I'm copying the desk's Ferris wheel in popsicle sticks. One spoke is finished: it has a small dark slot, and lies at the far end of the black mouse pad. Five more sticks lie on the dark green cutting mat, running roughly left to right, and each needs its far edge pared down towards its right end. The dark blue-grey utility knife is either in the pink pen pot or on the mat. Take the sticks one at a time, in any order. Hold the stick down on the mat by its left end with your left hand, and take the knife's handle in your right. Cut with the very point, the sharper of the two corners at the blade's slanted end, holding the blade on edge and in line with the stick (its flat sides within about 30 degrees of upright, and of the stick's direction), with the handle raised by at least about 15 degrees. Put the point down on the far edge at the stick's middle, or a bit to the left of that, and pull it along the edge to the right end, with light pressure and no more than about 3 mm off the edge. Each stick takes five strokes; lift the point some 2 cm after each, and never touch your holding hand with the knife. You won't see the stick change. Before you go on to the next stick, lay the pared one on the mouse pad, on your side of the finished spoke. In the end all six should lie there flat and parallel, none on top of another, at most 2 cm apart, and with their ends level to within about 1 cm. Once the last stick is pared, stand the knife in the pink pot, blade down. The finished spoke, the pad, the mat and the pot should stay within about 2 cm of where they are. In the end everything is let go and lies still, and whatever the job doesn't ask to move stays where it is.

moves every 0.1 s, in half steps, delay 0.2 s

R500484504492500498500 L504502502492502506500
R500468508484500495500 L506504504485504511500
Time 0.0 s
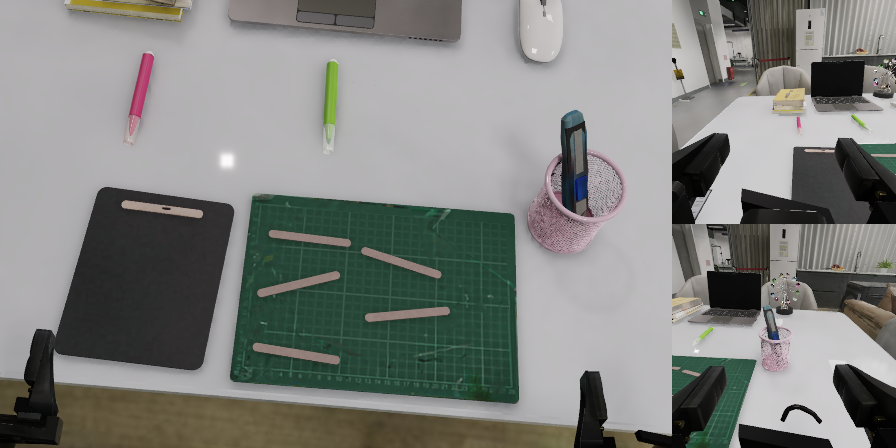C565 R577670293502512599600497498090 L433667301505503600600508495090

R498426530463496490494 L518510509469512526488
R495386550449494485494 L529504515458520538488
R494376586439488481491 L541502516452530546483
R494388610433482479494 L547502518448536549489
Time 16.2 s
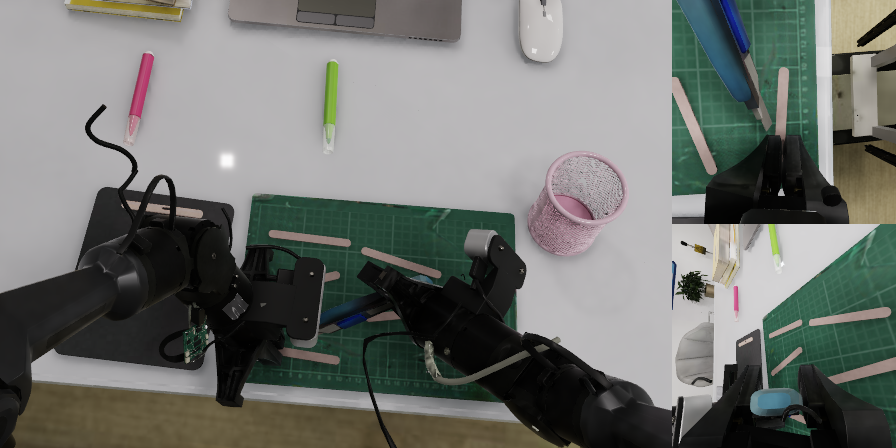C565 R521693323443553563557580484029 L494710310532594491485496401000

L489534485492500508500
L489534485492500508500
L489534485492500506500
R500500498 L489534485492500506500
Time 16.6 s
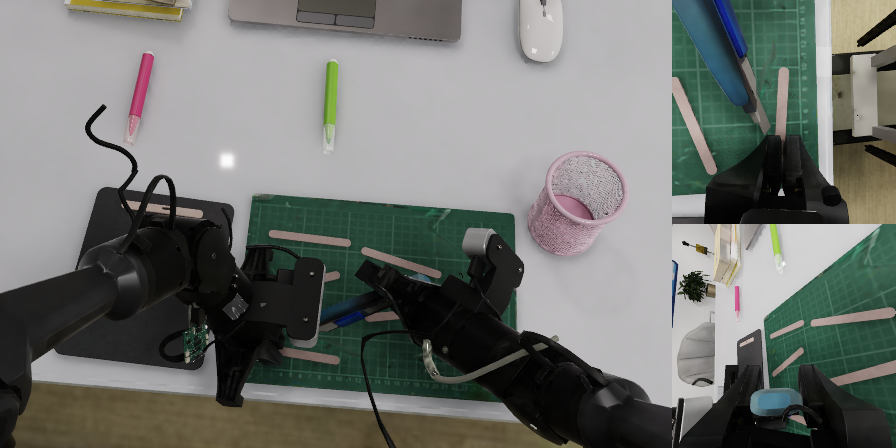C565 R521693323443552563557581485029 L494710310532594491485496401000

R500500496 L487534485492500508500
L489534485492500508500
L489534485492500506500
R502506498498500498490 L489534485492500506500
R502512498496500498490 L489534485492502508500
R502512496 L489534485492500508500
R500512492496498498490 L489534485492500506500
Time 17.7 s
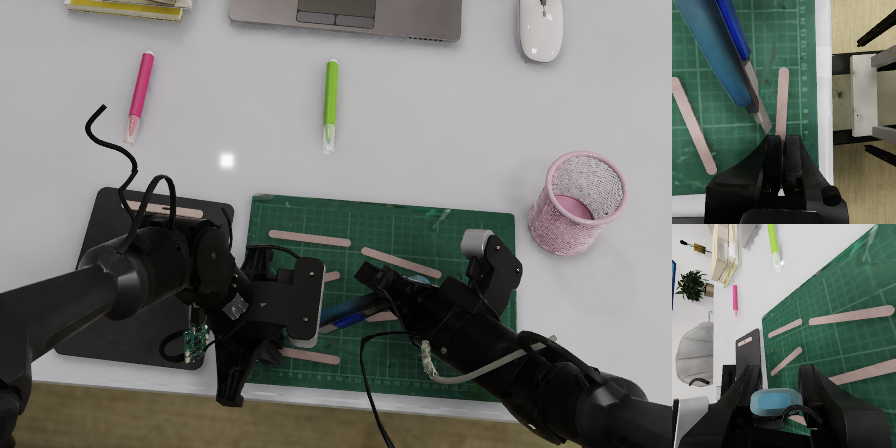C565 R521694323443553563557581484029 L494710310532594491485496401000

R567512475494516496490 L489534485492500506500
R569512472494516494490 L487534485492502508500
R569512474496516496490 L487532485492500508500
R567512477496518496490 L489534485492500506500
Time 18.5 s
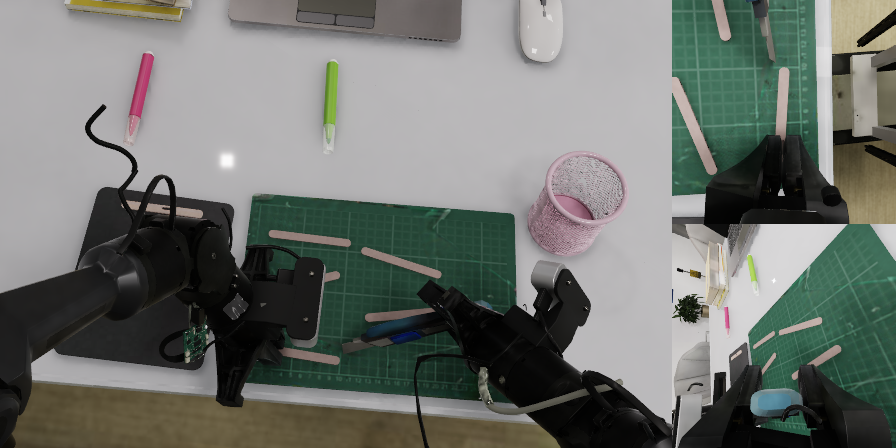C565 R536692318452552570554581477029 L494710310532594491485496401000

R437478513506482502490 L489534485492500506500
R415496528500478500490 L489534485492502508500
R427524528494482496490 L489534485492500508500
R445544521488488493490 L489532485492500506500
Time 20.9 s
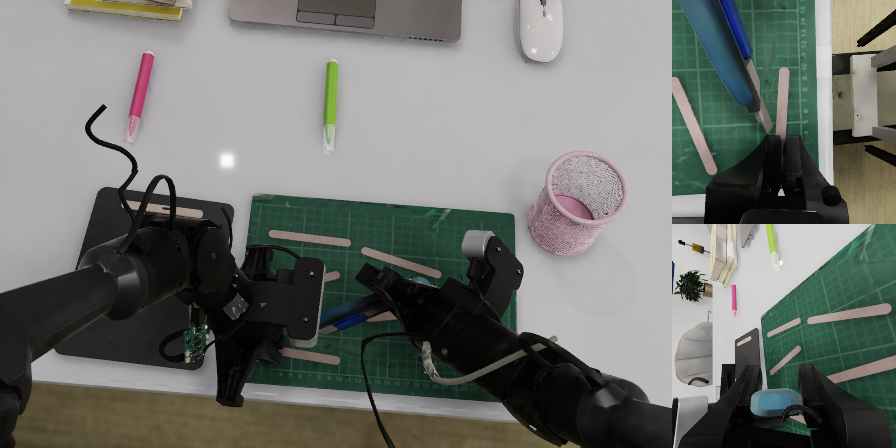C565 R521694323443554562557580483029 L494710310532594491485496401000

R515506485 L489534485492500506500
R535508480498506496490 L487534485492500508500
R555510475496510496490 L487532485492500508500
R567510473496514496490 L489534485492500506500
R569510472496514496490 L489534485492502506500
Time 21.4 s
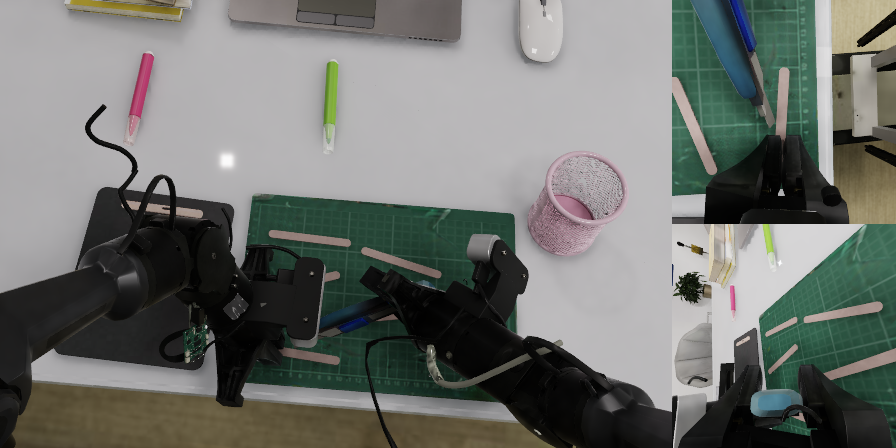C565 R523695321444554563557580481029 L494710310532594491485496401000

R567510475498516496490 L487534485492502508500
R565510477498516496490 L487534485492500508500
R549490479504510498490 L489534485492500506500
R535468482512508501490 L489534485492500506500
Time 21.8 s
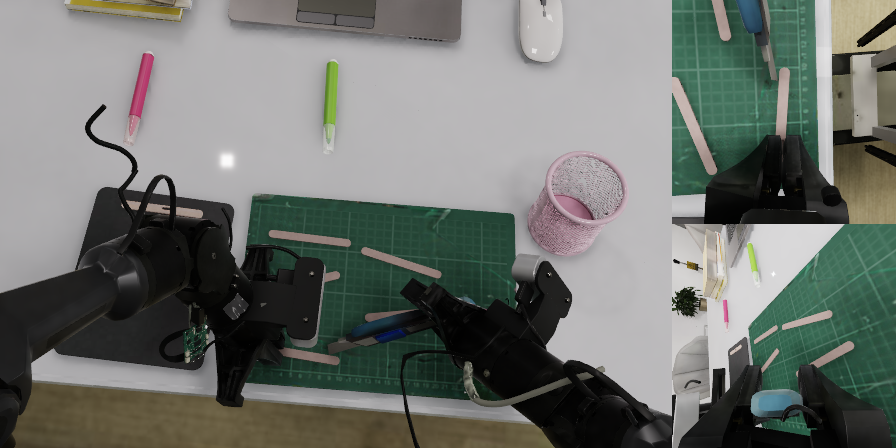C565 R533695318450555567555580476029 L494710310532594491485496401000

R496452492516498505490 L487534485492502508500
R464448502518488505490 L487534485492500508500
R435472517510482503490 L489534485492500506500
R416490532504478500490 L489532485492500506500
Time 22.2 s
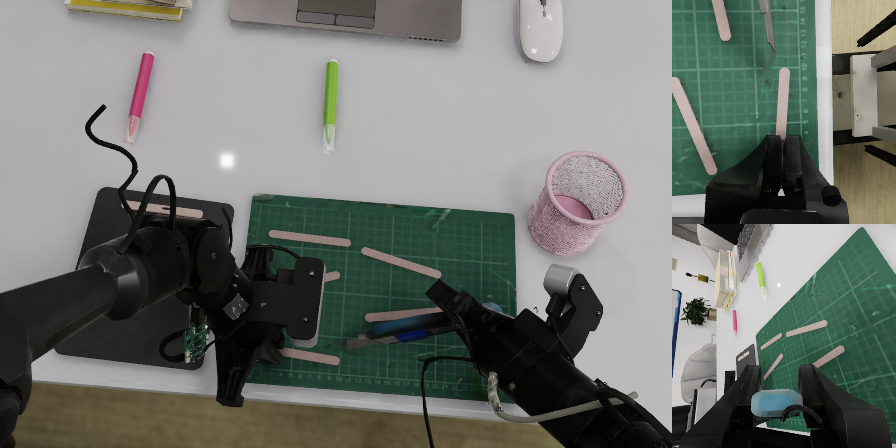C565 R536689316451550572553582480029 L494710310532594491485496401000

R426518532496482498490 L487534485492500508500
R445536523492488496490 L487534485492500508500
R469538512492492494490 L489532485492500506500
R480528509494496496490 L489534485492502506500
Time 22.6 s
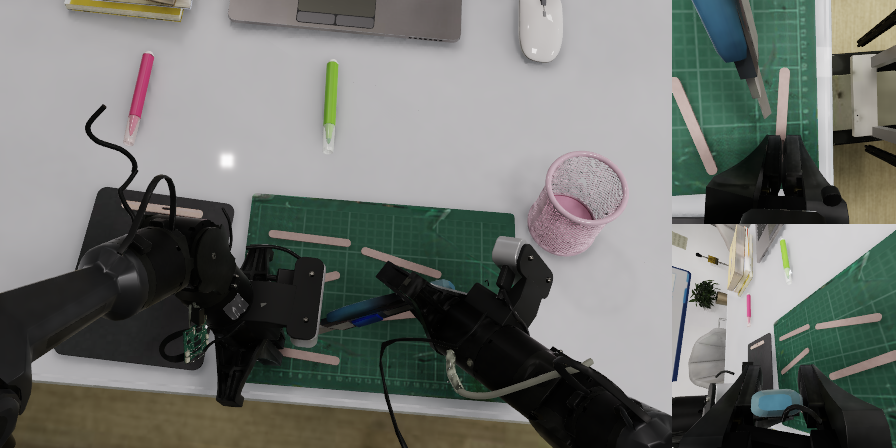C565 R524688321443548566555583487029 L494710310532594491485496401000

R488518507 L487534485492502508500
R492512504498498498490 L487534485492500508500
R496506502 L489534485492500506500
R496500504 L489534485492500506500
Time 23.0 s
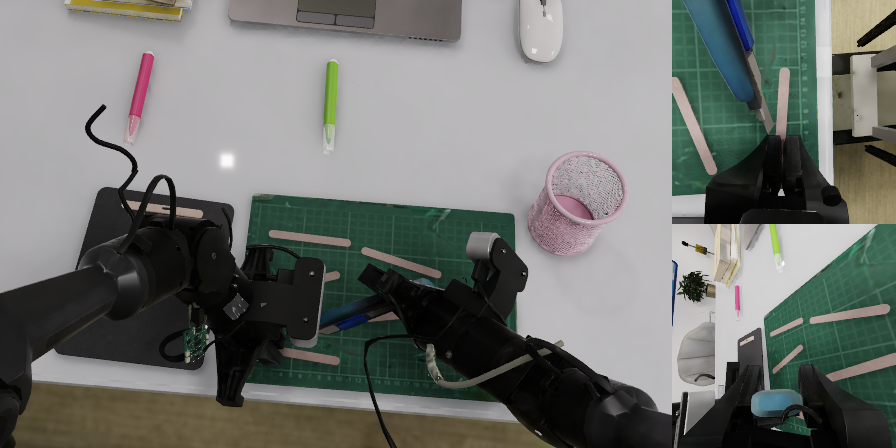C565 R521693322443553563557581484029 L494710310532594491485496401000

L487534485492500508500
L487534485492500508500
L489534485492500506500
L487534485492500506500
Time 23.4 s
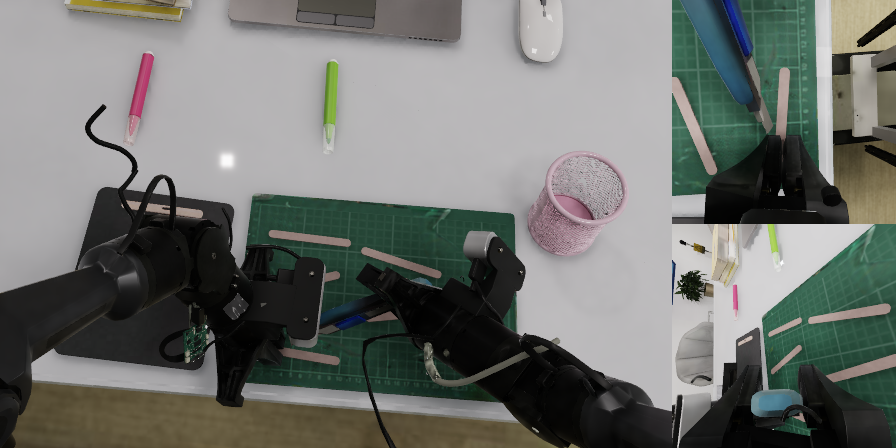C565 R521694322443553563557580484029 L494710310532594491485496401000

L487534485492502508500
L487534485492500508500
R500504500 L489532485492500506500
R500510500498500498490 L489534485492500506500
R500508496 L487534485492502508500
R500506494 L487534485492500508500
R507506490 L489532485492500506500
R517508485496502498490 L489534485492500506500
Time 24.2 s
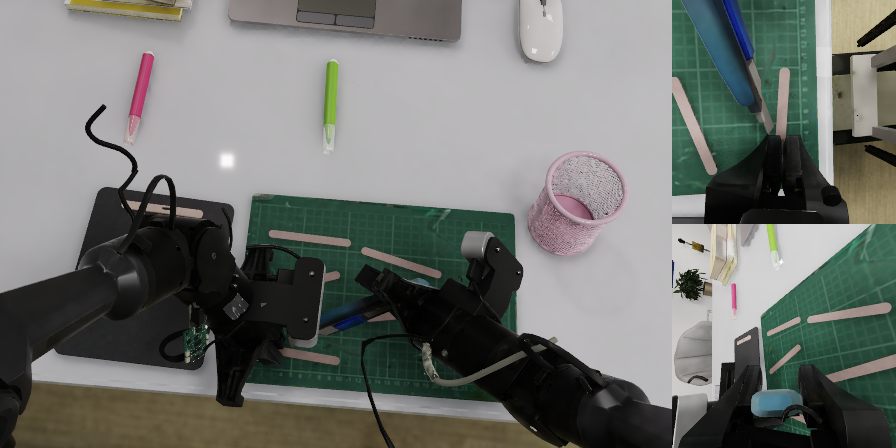C565 R521694322443554562558580484029 L494710310532594491485496401000

R537510480496508498490 L487534485492502508500
R557512475494512498490 L487534485492500508500
R567510473494514496490 L489532485492500506500
R569510472496516496490 L489534485492500506500
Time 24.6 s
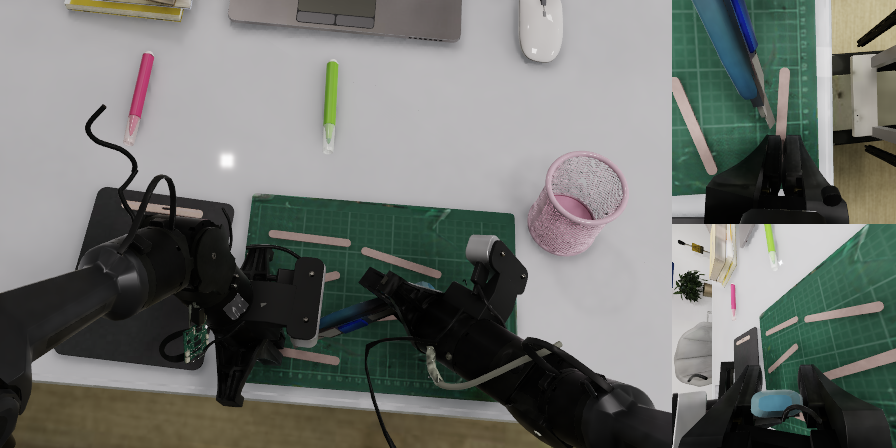C565 R523694321444554563557580482029 L494710310532594491485496401000

R567512473496516496490 L487534485492502508500
R567512475496516496490 L487534485492500508500
R551492477502514500490 L487532485492500508500
R535470480510508503490 L487532485492500506500
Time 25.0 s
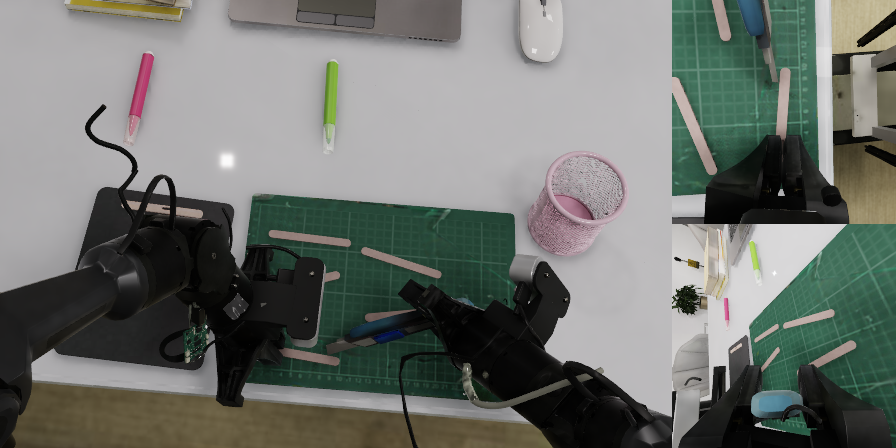C565 R533694318449555567556580477029 L494710310532594491485496401000

R497456490514498505490 L489534485492500506500
R468450502516490505490 L487534485492502508500
R437474515508484504490 L487534485492500508500
R415492530502480500490 L489534485492500508500
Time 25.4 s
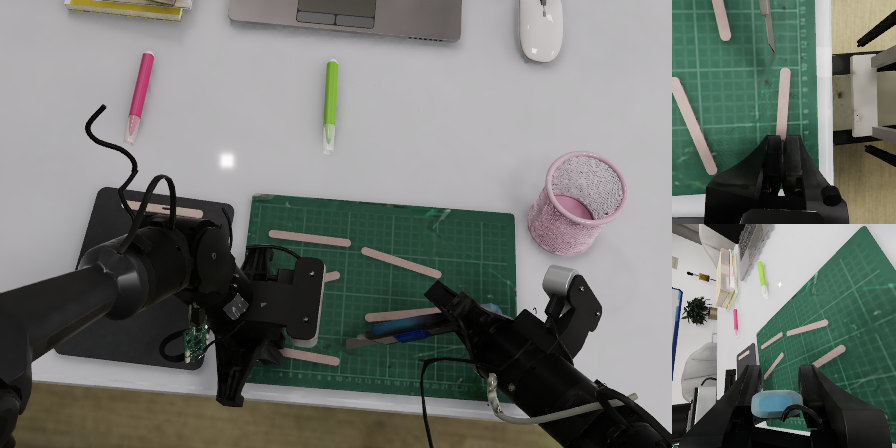C565 R536689316450549572553582481029 L494710310532594491485496401000

R429520530494484496490 L487532485492500508500
R449540523490490495490 L487532485492500506500
R473542513488494495490 L487534485492502506500
R484534507490498497490 L487534485492502508500
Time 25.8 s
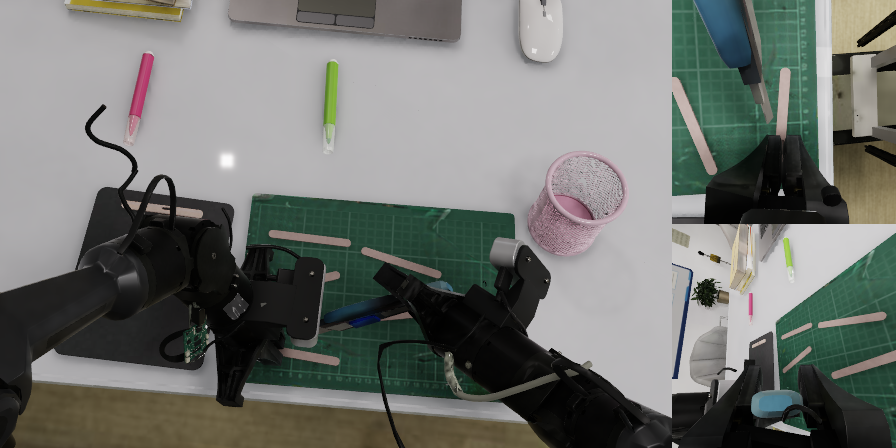C565 R524687320442547566555583488029 L494710310532594491485496401000

R494522504494500498490 L487534485492500508500
R496518502 L489532485492500506500
R498510502 L487534485492502508500
L487534485492502508500
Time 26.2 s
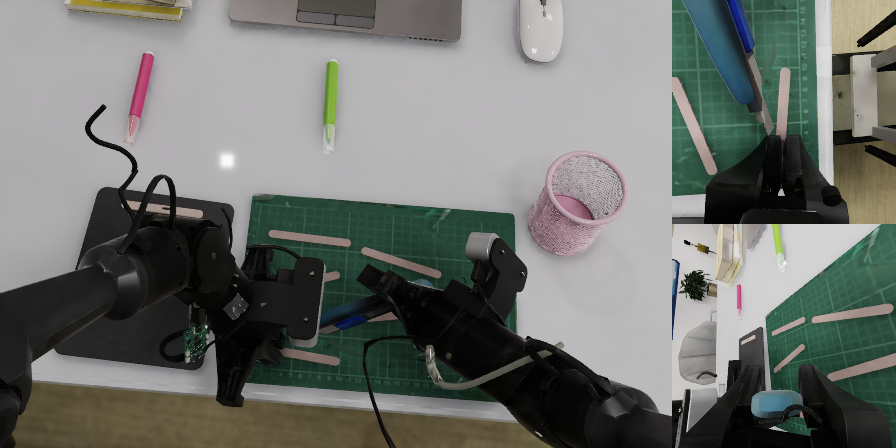C565 R521693322442552563557581485029 L494710310532594491485496401000

L487534485492500508500
L489534485492500506500
L489532485492500506500
L487534485492502508500
L487534485492500508500
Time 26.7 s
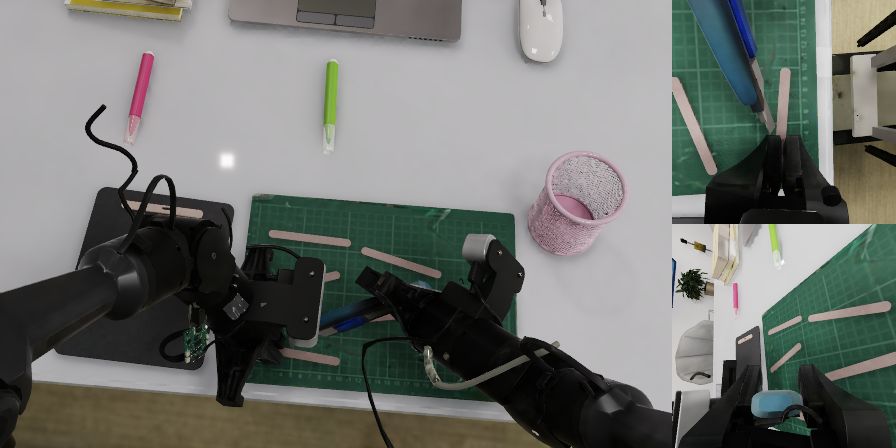C565 R521694322442553562557580485029 L494710310532594491485496401000

L487532485492500508500
L487534485492500508500
R500506500498500498490 L487534485492500506500
R500512502496500498490 L487532485492502506500
R500512498 L487534485492502508500
R502510494496500498490 L487534485492500508500
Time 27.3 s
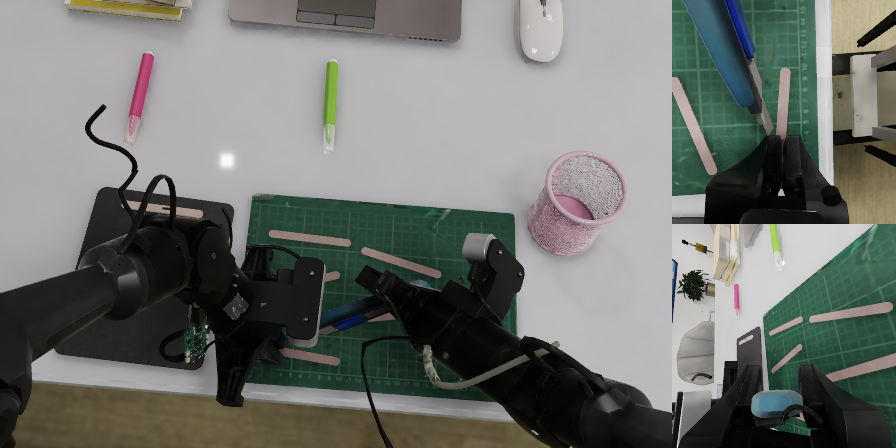C565 R521694322442553563557581485029 L494710310532594491485496401000

R509508490 L487534485492500508500
R517508485496502496490 L487534485492500508500
R537510478494506496490 L487534485492502508500
R557512473494512496490 L487534485492502506500
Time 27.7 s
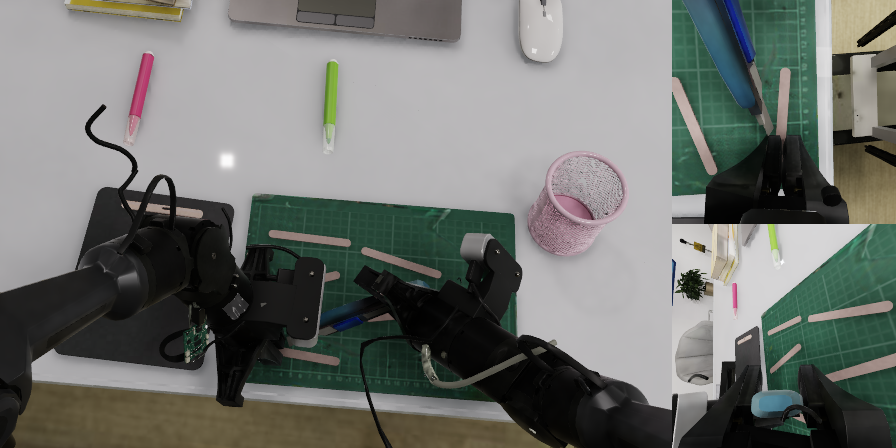C565 R521694322443553562557580484029 L494710310532594491485496401000

R567512473494514496490 L489532485492500506500
R569512472494516496490 L487534485492500508500
R567512473494516496490 L487534485492500508500
R567512475494516496490 L487534485492500508500
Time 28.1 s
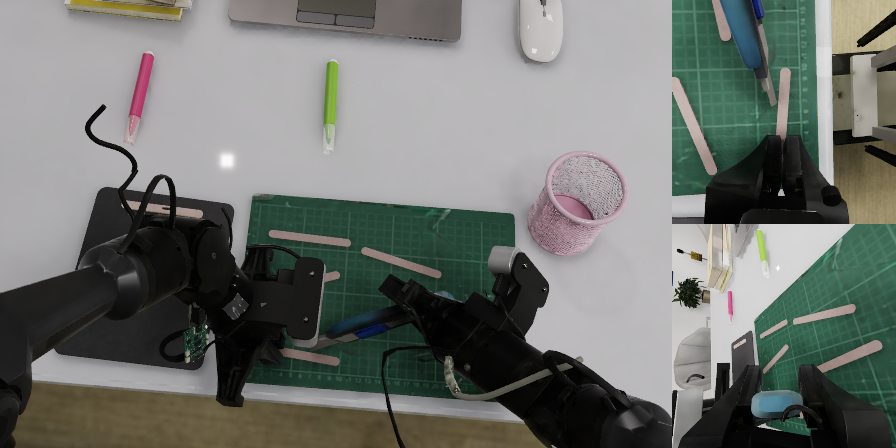C565 R528694319447554565556580480029 L494710310532594491485496401000

R551492477502512498490 L487534485492502508500
R535472480508508502490 L487532485492500508500
R523462479512504503490 L496508494498500502500
R521462477512504503490 L502484504504500498500
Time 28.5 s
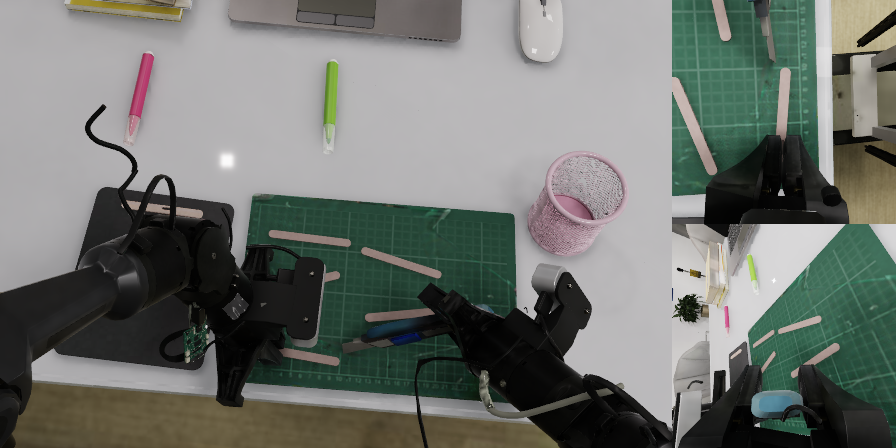C565 R536692317452553570554581477029 L494710310532594491485496401000

R515484481506502502490 L504484504506502496514
R511502485 L506484504506502496512
R510514492 L508486504508504496520
R508514492 L510486503508504496512
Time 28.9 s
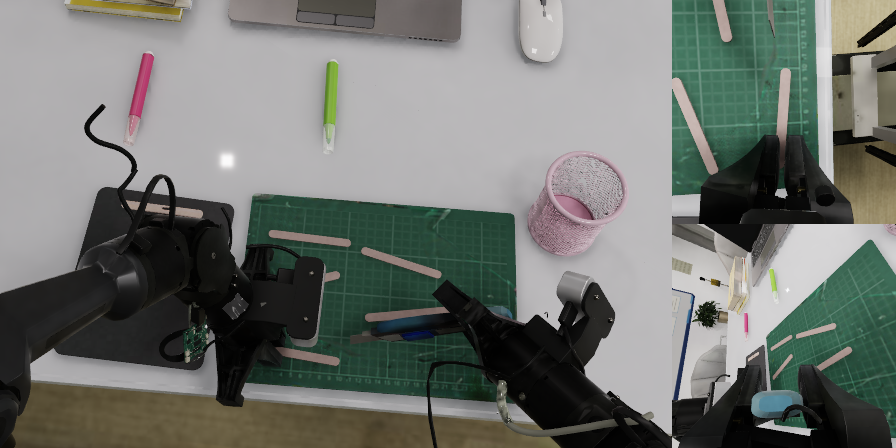C565 R538685315451545575551584484029 L494710311532594492485497401008

R506514492 L508488502506502498506
R506512492 L508490498
R504510494 L506490498
R504506498 L504490500
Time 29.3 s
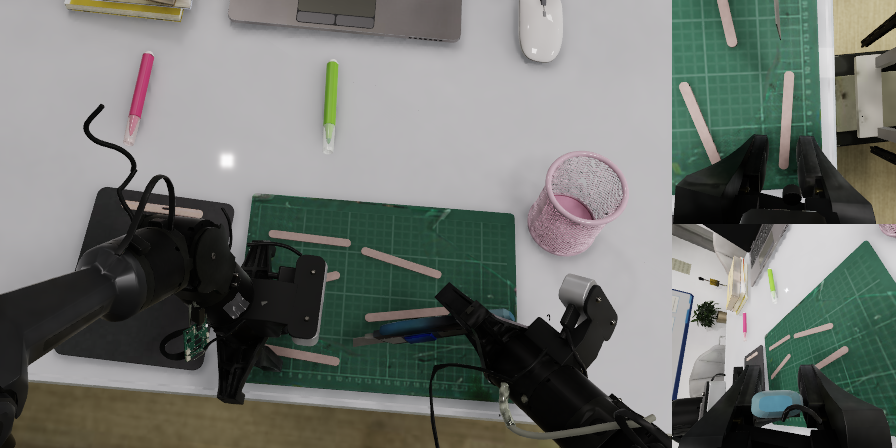C565 R539686314451545575552584483029 L495709311533594494484499401023

R502504498 L504490500
L504490500
L504492500
L502496500
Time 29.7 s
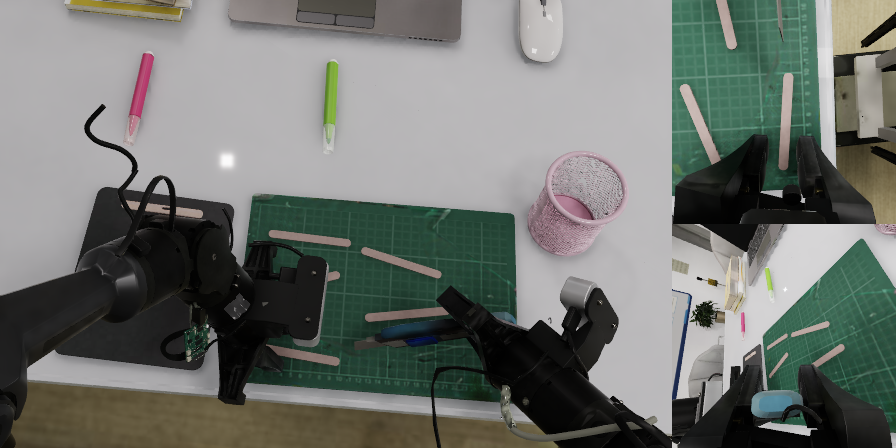C565 R539686314451546574552584482029 L495709311533594494484499401023

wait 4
L500506498498502500500
L502514498496502502500
L500522496494502504500
L498528494492500504500
L496528492492500504500
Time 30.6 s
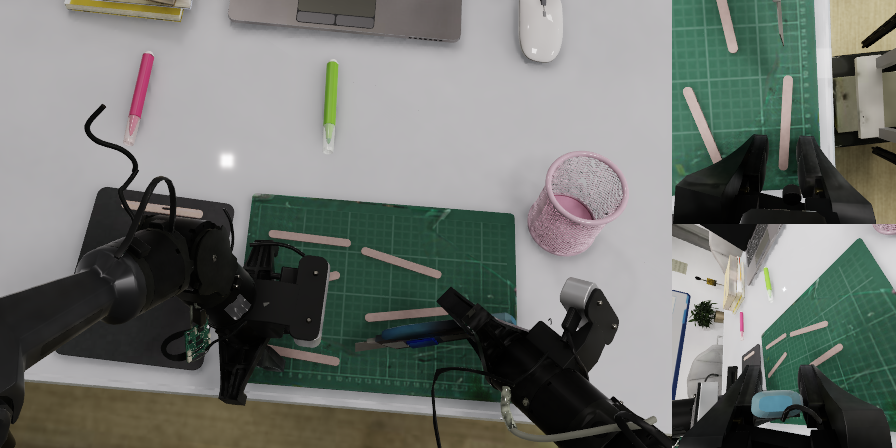C565 R539687314452546574552583482029 L496708311533594494484500401023

L496526494492500504500
L498520494494500504500
L498518494494500504500
L496518494494500504477
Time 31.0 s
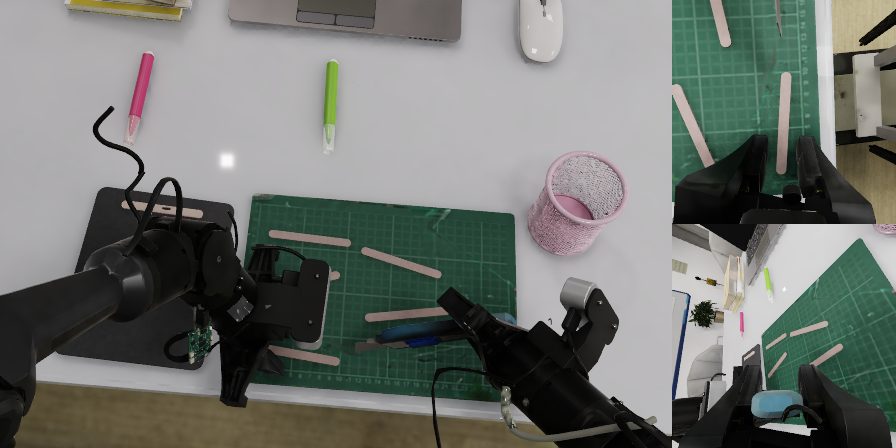C565 R539686314452546574552583482029 L495710311532594493484498401023

L496520494494502504477
L496518492494502504491
L493518488494502504493
L493518490494502504493
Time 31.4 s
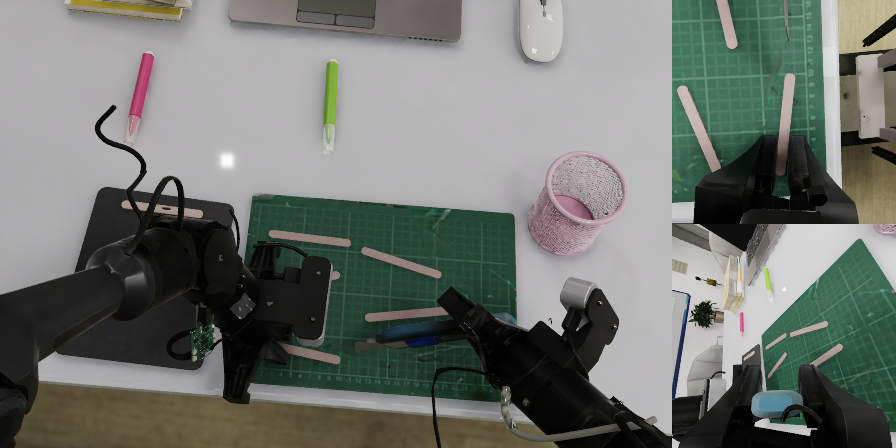C565 R539686314452546574552583482029 L496710312533594494484499401008

L493518490494502504493
R500496504502500500490 L498504494498502500493
R500490506504498500490 L500492496502502498493
R495484522506492500490 L502474500506502496493
R488478539508490502490 L504458504510500492493
R481476553508486504490 L489442519510500492493
R475478561508484504490 L469436530506500496493
R475482563506482504490 L437450555502498498493
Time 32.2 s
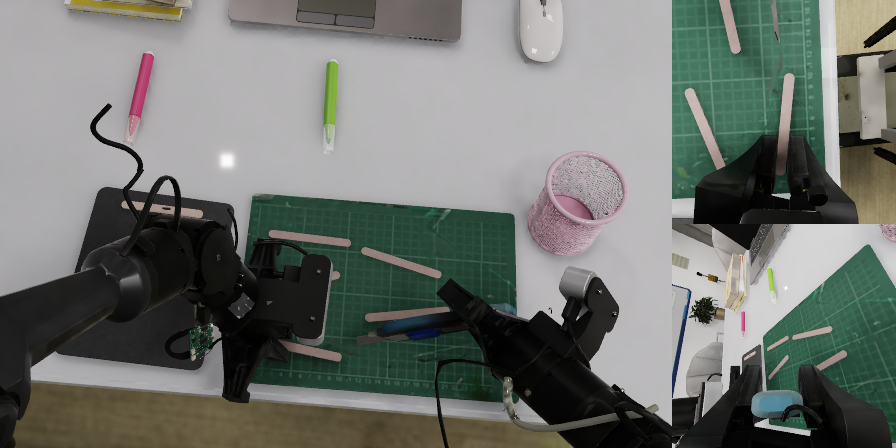C565 R539685317450545573554583486029 L496708312534594496484501401008

R473486561504482502490 L414462576500496500493
R473488561504482502490 L400476587500494500493
R475490561504482504490 L396486589
R475490561504484504490 L394494588498496502493
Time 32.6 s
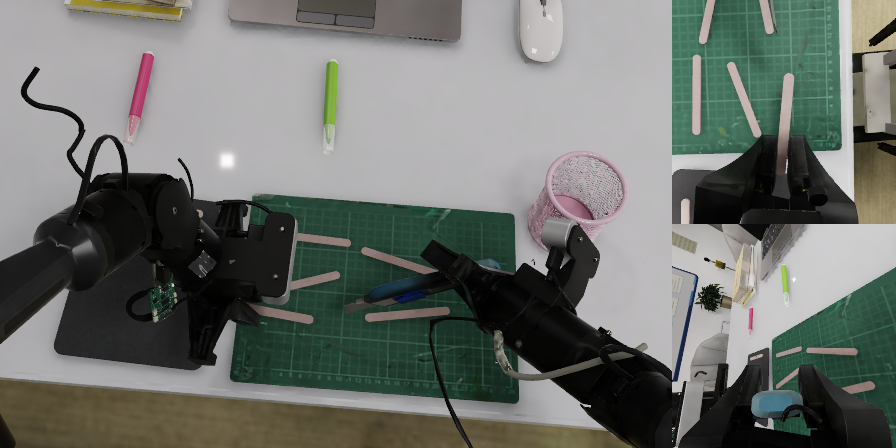C565 R535684326442544569555583493029 L486701321535594497486502401008

R475492559504484504490 L394494586
R475492555504486502490 L404500577498496500493
R477492553504486504490 L411506569
R478494545504490504490 L434512549
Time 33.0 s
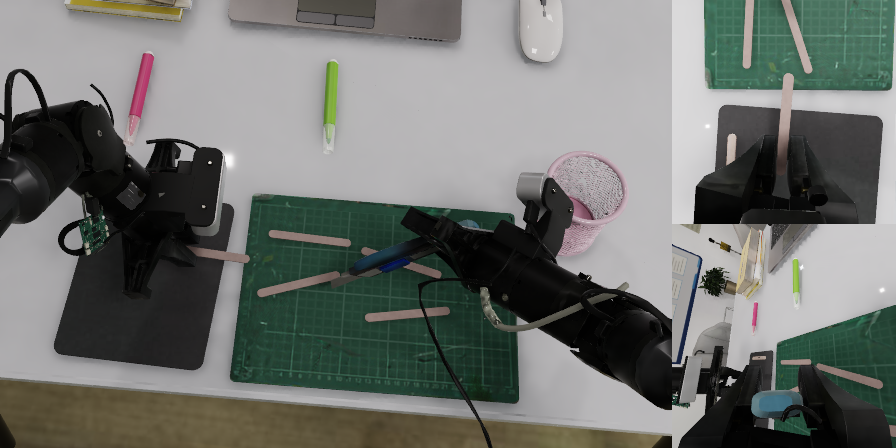C565 R531685336436543563556583499029 L469702337534594498490502400008

R482496539504492504490 L454514532
R486496531 L471508518
R487494525502498504490 L483502511
R491490516 L492492504
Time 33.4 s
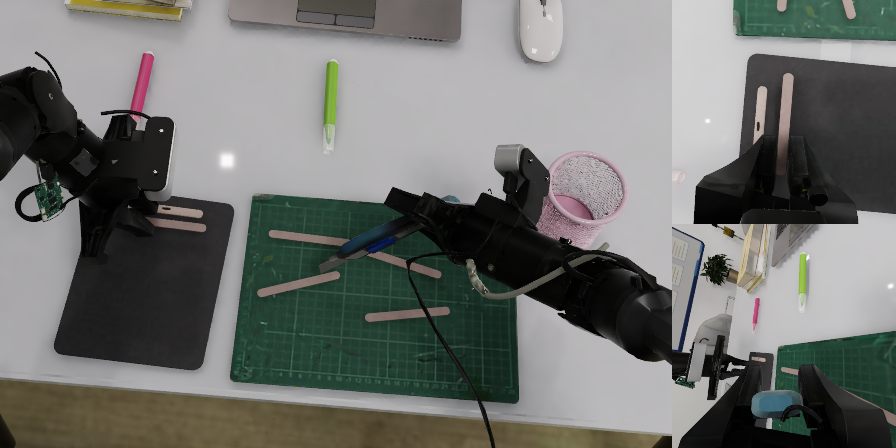C565 R527688342431544558556583503029 L458706346534594498492501400008

R493486512502500504490 L496488502
R494482508 L498484500
R496480508 L498484500
R496478508 L498484500
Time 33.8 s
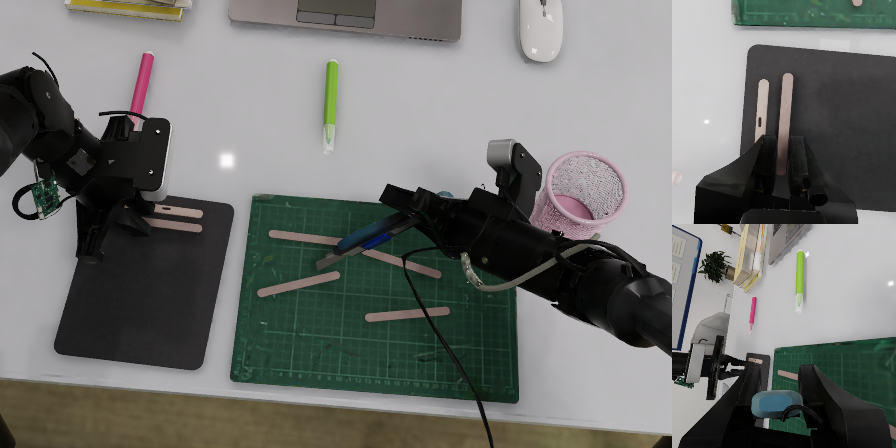C565 R526690344431544557556583503029 L457708346534594497491500400008

R496478508 L498484500
R496476508 L498484500
R498480506 L500486500
R500484504 L502488500
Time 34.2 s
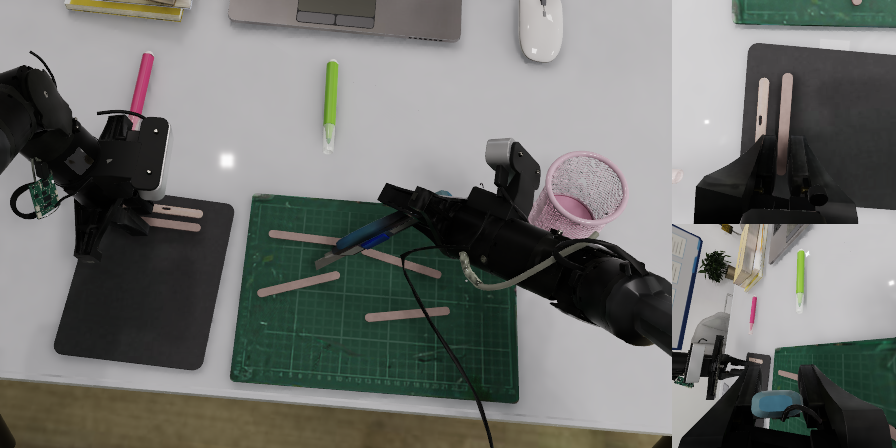C565 R526690344431544557555583503029 L457707346534594497490500400008

R500486504 L502492500
R500490502 L502496500
R500494502
hold
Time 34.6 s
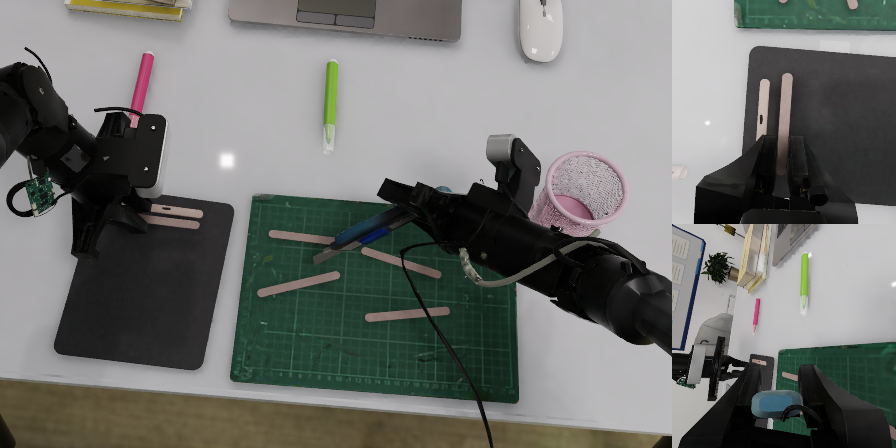C565 R526688344430543557555584504029 L457706346534594497490501400008

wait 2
L498504504
L498508506
L497514510
L497522510
L498524508
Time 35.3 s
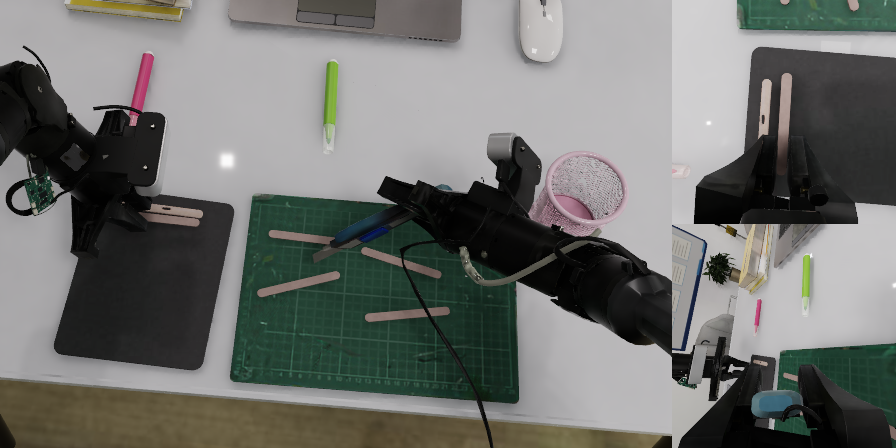C565 R526688345430542558554584504029 L457705347535594498490501400008

L498522506
L498516508
L498512508
L498510508
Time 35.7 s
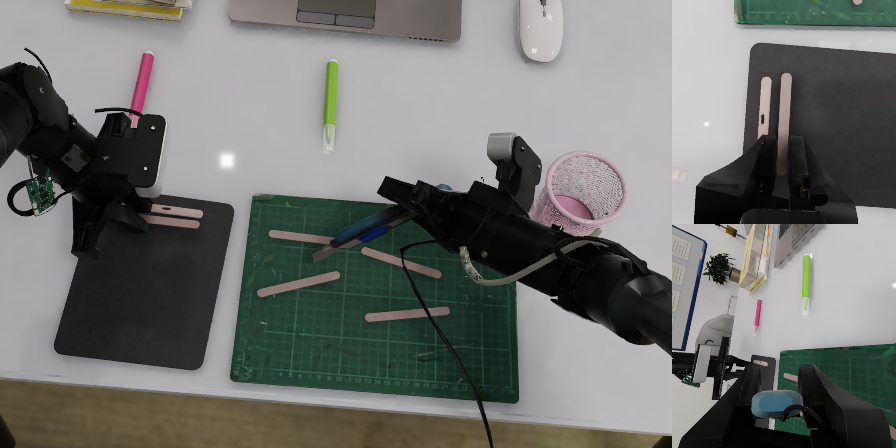C565 R526687345430542558554584504029 L456707347535594496490500401008

L498510506
L498510506
L498508506
L500506502
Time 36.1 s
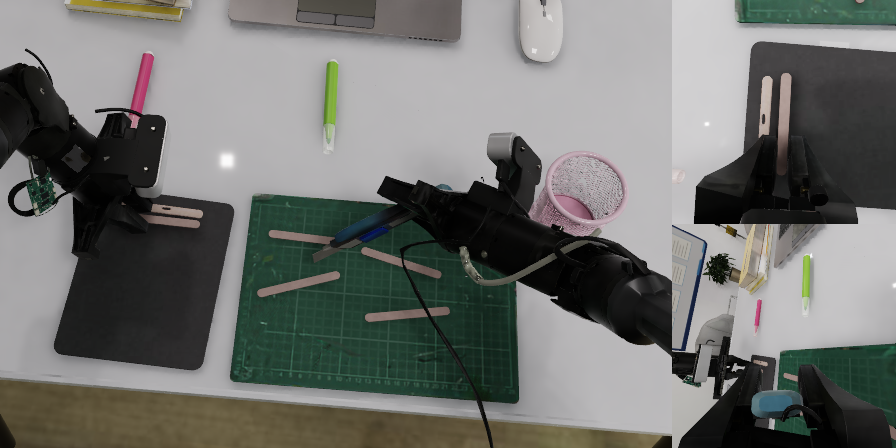C565 R526687345430542558554584504029 L456708347535594497490500400008

hold
hold
hold
hold
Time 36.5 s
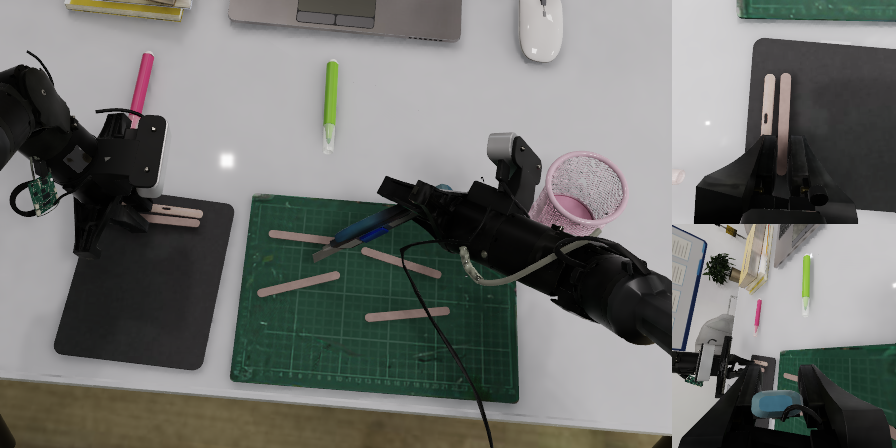C565 R526687345430542558554584504029 L456709348535594497491501400008

L500500500500502500514
L500500500500502500510
L500500500500500500506
hold
